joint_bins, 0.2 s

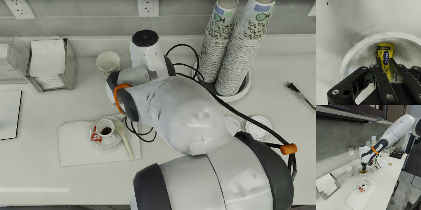R joints 19 46 3 -90 -4 137 -12, 654 263 29, 1 0 -100, -60 80 -1, 20. Camera 204 157 893, 44 7 -89, 14 -99 -1

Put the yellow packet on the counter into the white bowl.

128 128 128 128 128 128 128 0
